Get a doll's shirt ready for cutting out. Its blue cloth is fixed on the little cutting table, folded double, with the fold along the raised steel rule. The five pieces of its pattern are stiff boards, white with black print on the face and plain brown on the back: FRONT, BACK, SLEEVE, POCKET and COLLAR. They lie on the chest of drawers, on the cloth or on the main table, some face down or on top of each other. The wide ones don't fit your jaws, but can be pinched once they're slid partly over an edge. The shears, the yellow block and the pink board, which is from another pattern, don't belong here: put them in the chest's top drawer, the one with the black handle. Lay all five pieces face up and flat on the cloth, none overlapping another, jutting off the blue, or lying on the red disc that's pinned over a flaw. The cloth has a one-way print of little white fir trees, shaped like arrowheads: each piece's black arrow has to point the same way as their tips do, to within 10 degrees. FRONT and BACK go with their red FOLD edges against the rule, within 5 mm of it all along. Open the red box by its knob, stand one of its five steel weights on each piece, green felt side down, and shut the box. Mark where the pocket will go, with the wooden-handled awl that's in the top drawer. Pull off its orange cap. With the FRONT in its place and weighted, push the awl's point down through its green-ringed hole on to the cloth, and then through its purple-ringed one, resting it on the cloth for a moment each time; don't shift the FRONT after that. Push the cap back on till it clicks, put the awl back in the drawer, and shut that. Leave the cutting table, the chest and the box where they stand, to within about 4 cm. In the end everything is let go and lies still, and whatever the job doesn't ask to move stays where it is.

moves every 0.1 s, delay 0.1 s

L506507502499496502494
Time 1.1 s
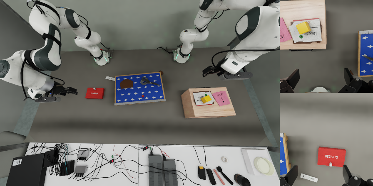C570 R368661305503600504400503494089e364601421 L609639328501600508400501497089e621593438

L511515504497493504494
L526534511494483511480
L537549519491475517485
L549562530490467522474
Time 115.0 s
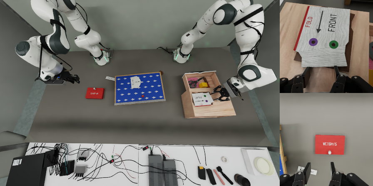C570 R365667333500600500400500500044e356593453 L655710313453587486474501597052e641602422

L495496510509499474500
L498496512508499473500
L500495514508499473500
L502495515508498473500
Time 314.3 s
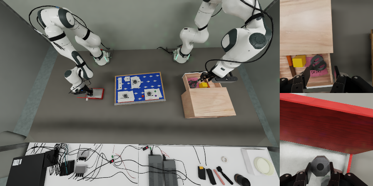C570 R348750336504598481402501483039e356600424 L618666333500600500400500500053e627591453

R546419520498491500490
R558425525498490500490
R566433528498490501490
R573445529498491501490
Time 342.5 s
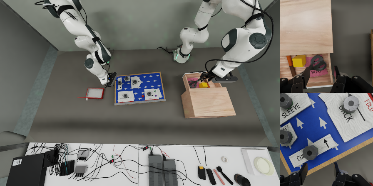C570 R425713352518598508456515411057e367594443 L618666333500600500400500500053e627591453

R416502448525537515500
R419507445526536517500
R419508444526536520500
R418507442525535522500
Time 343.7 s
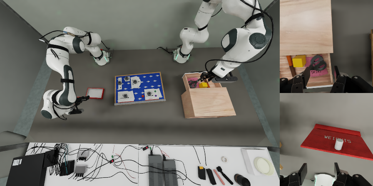C570 R362711316508581558401513495058e362630390 L618666333500600500400500500053e627591453

R474533479505508514500
R482531485503505512500
R489520490501503510500
R493507495500502509500
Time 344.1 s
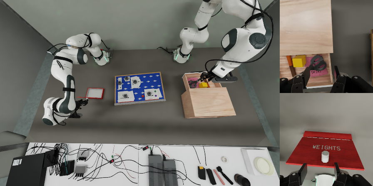C570 R356720311507578562400507502058e359647381 L618666333500600500400500500053e627591453

R494498497500502508500
R494495499500502508500
R494496500500502508500
R493499500500502508500
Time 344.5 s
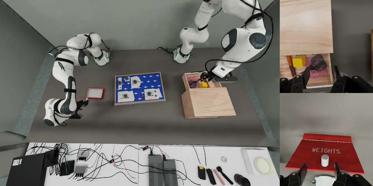C570 R356721310506579562400506502058e359650380 L618666333500600500400500500053e627591453

R495500501501501506500
R497500501500501504500
hold
hold
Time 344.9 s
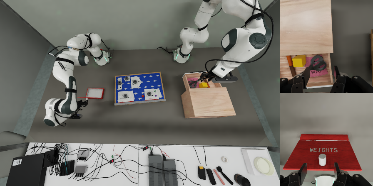C570 R354720310503579562400501504058e359650380 L618666333500600500400500500053e627591453

R499506503
R500511506
R500516509
R501517512499500500500
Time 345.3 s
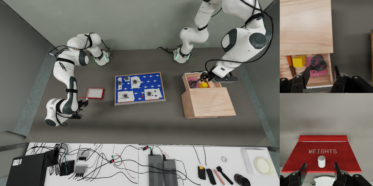C570 R354722310502579562400499504058e360650380 L618666333500600500400500500053e627591453

R501513515
R501509516
R502506516
R502505515
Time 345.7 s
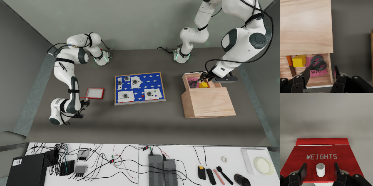C570 R354728312501579561400498504058e361646382 L618666333500600500400500500053e627591453

R501503511500500499480
R501501509500499499480
R501500506499499499482
R501499503
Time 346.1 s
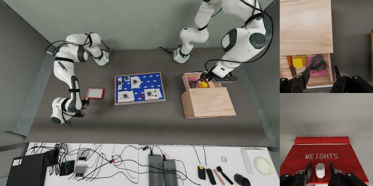C570 R354729314501578562400498504039e362642383 L618666333500600500400500500053e627591453

R501499503
R501498503
R501498503
R501498503
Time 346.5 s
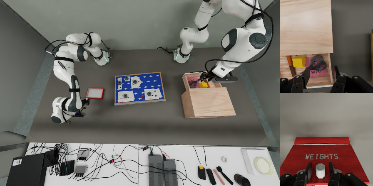C570 R354729315501579561400498504038e362641384 L618666333500600500400500500053e627591453

hold
hold
R500501499
R499502498
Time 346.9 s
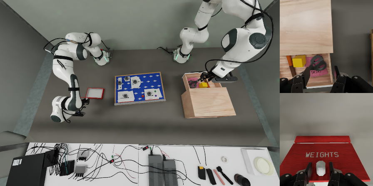C570 R354728316501579561400499504038e362639385 L618666333500600500400500500053e627591453

R499502498500500499494
R499502498500500500494
R499502498500500500487
R499502498500500500492
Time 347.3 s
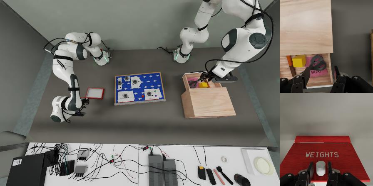C570 R354728316501579561400499503032e362639385 L618666333500600500400500500053e627591453

R499502498500500500486
R499501498500500500493
R499502498500500500475
R500502498500500500481
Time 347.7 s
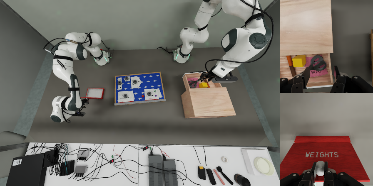C570 R354728316501579561400499503019e362639385 L618666333500600500400500500053e627591453

R500502498500500500481
R500501498500500500482
R500501498
R500501498
R500501498
R500501498
R500501498
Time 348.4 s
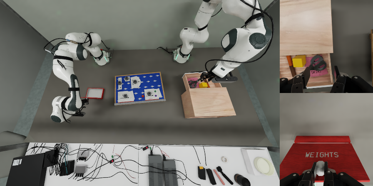C570 R354728315501579561400499503019e362639385 L618666333500600500400500500053e627591453

hold
hold
hold
R500500503496501500490
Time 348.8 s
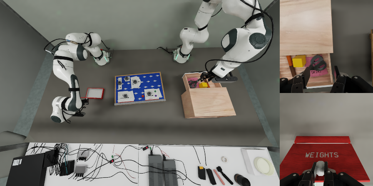C570 R354729315501579561400499503019e362639384 L618666333500600500400500500053e627591453

R500499507493501500490
R500498511488501500490
R501495519485501500490
R501493526484500501490
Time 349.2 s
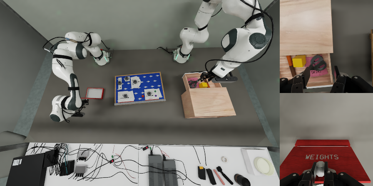C570 R354729313502583556400500504019e362635387 L618666333500600500400500500053e627591453

R502491533483500501490
R502491536483500501490
R502492537482500501490
R502492539482500501490
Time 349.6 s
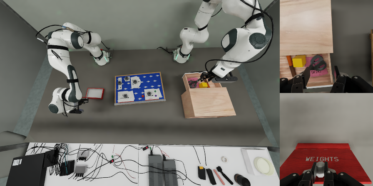C570 R354729315501591541400500503019e363620398 L618666333500600500400500500053e627591453

R502493540483500501490
R502495546478501501490
R502497551473501502490
R502501557468501502490
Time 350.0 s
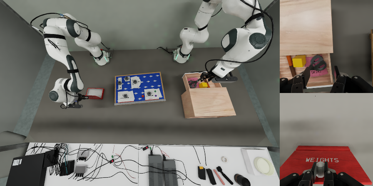C570 R354727319501598521400500503019e362607412 L618666333500600500400500500053e627591453

R502504563467501502490
R503509566469501501490
R502514567473502500490
R502521566481502499490
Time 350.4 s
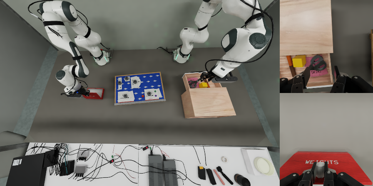C570 R355727326498599486400498502019e360597433 L618666333500600500400500500053e627591453

R502526565489502499490
R502532563497502498490
R502537561503502498490
R502540557506502498490
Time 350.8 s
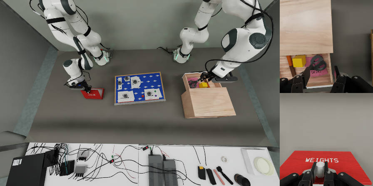C570 R355729335498595468400498502019e357594444 L618666333500600500400500500053e627591453

R500500500500500500490
hold
R500499499
hold
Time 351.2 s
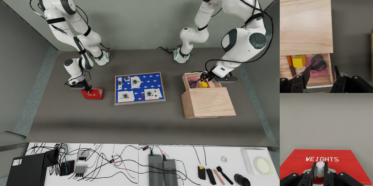C570 R355729335498594466400498502019e357594444 L618666333500600500400500500053e627591453

R502521534505502499490
R504543566509503498490
R504543566509503498490
R504540563509503498490
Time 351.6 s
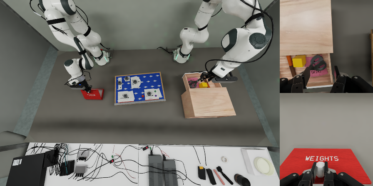C570 R355731337498594467400498502019e357594443 L618666333500600500400500500053e627591453

R504535550508503498490
R500500500500500500490
R500500500
R500496495
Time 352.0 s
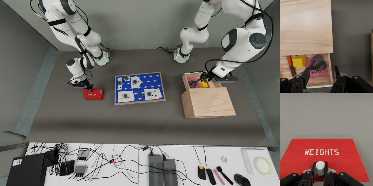C570 R355734341498595469400498501019e357594443 L618666333500600500400500500053e627591453

R500498498
R501498502
R501498505
R501498506
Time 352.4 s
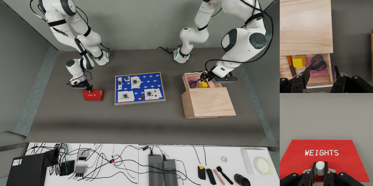C570 R355734339498595469400498501019e358594442 L618666333500600500400500500053e627591453

R501498506
R501498506
R502501511501501499490
R502504516502501498490
R503509521503501498490
R503513527504501497490
R504517531505501497490
R504520534504501497490
R505521533504501498490
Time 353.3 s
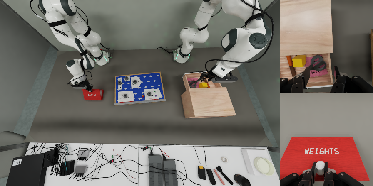C570 R355736341498595470400499501019e358594442 L618666333500600500400500500053e627591453

R505522532503501498490
R505522530504501498490
R505523528505501498490
R504523525506501499490
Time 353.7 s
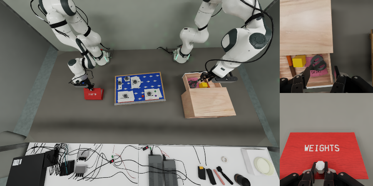C570 R355739346499595470400499501019e358594442 L618666333500600500400500500053e627591453

R504524523507501499490
R504525521508501499490
R504525520510501499490
R504525519511501499490
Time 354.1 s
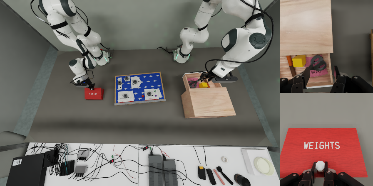C570 R355742348499596473400500501019e358595440 L618666333500600500400500500053e627591453

R504524518512501499490
R503523516512501499490
R503522515512501499490
R503520513512501499490
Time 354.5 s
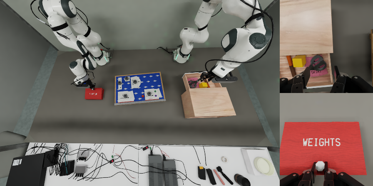C570 R355745350499598479400500501019e359595438 L618666333500600500400500500053e627591453

R503519512511501499490
R503517511509501499490
R503515510507501499490
R503513509506501499490
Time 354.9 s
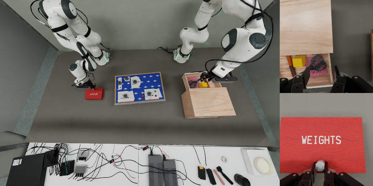C570 R355748351499599485400500501019e359596435 L618666333500600500400500500053e627591453

R503511508505501499490
R503509508504501499490
R503508507504501499490
R503506507
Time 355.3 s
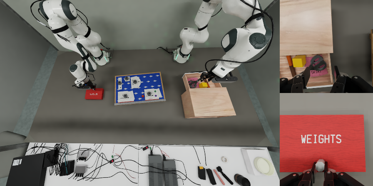C570 R355749352500599487400500502019e360596434 L618666333500600500400500500053e627591453

R503504506
R502502504
R501500502
hold
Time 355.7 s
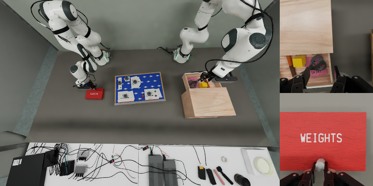C570 R356751353500600490400500502019e360597432 L618666333500600500400500500053e627591453

hold
hold
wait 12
R500498500499500500536 L507506505500499500500
R500498500499500500536 L514511509
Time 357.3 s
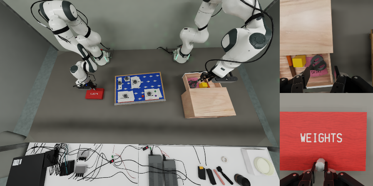C570 R356751354500600490400500502019e360597432 L618666333500600500400500500053e627591453

R500498500499500500536 L531526522502497500495
R500498500499500500524 L547539533503496500495
R500499500499500500510 L560550544503495500491
L566554552502495500500
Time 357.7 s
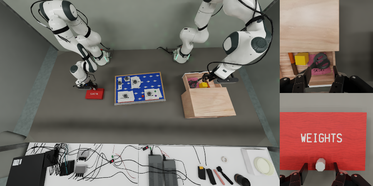C570 R356751354500600490400501502055e360597433 L626673337499600504400499496048e628591454

L568554558501495499493
L566553560501496498500
R499493497 L563552560500496498494
R500486496 L560552558500496498500
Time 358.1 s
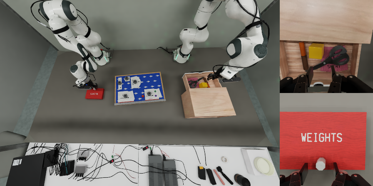C570 R356751354500599490400501502055e360596434 L648690349498600509401499489040e631591458

R500472489502500500500 L549554549492497497500
R500461485505500500500 L538556540485499496500
R500446476509501501500 L520555529477500495500
R500436469511502501500 L504551523472502495500e507508555
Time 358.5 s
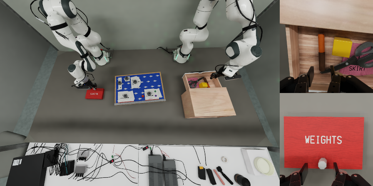C570 R357744352502600491400502501055e359595438 L666706359500600503401500483037e633591463

R502424470509502502500 L493542519471503496500e506508550
R503417474506502503500 L485534516472503497500
R505414479503501504500 L482522513478503498500
R507412482502501504500 L483514511484503498500
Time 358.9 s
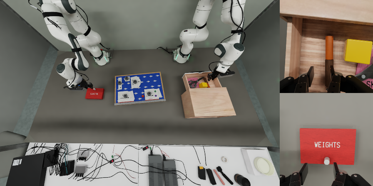C570 R359722344504600498400504501055e357593447 L670721362505597477402501482037e634592469

R508411484502501504500 L485505508490503499500
R507411483502501504500 L487500506494503499500
R506413482502501505500 L488498506496503499500
R505415481502502505500 L489497506497503500500
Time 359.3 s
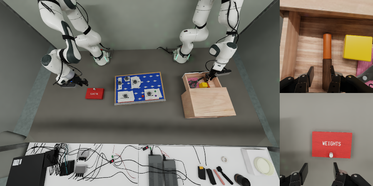C570 R363694340505600498400505499055e356593456 L668724363506595469402500482037e635592470

R504427481502502506500 L489498507497503500500
R503437482502503506500 L489498507497503500500
R501457485502503506500 L489497507497502500500
R499472487503503505500 L491497506
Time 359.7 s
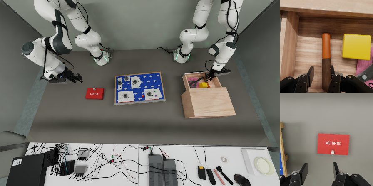C570 R366671337505600498400505498055e356593458 L667724363506594468401501484037e635592471

R496487489503503505500 L494496504
R495497489503504505500 L497497502
R496503489503504505500 L499498500
R496505490503504505500
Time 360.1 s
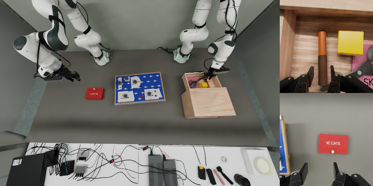C570 R366665336505600497400505497055e356593458 L665723365505594465401500485037e635593475

R496505490503504505500 L501502498
R496504490503504505500 L501502498
R496503491503503505500 L501502498
R497503492502502504500 L501502498
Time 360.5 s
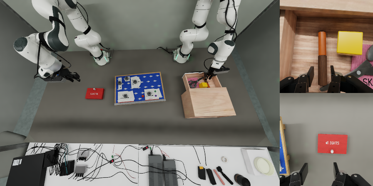C570 R365665335503600498400503500055e356593457 L665723365505593465401499485037e634593476

R499501495 L502502499
R499500498 L502503499
R499499501 L503503499
R499498503 L503503499
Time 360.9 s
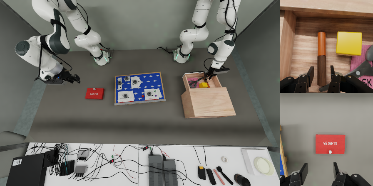C570 R365666333500600500400500501055e357593453 L665723365505593465401499485037e634593476

R499498504 L503503499
R499499504 L503502499
R499499504 L503501498
R499499504 L502500498
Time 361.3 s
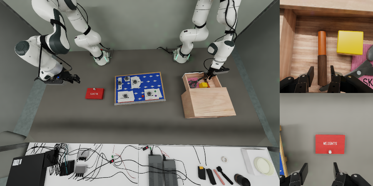C570 R365666333500600500400500501055e357593453 L665723365505594465401500485037e634593475

R499499504
R499500503
R499501503
R499502503
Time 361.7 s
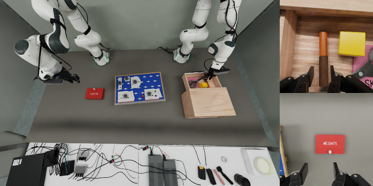C570 R365665333500600500400500501055e357593453 L666723364506594466401500485037e634593474

R500502502
hold
hold
hold
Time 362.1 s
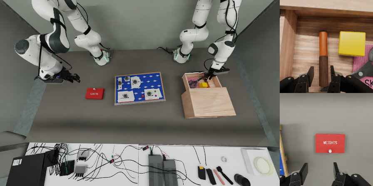C570 R365666334500600500400500501055e357593454 L666723364506594466401500485037e634593474

R500500498
R500500498
R500500498 L498497505
R500500498 L497496509
R500500498 L497494512
L497492514499501501500
L497492512
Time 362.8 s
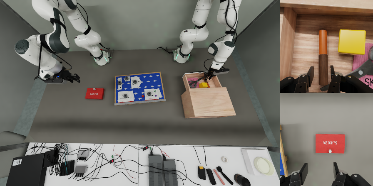C570 R365666334500600500400500501055e357593454 L666724365506594468401501485037e634593474

L496492510
L496498507
L496505505
L497510503
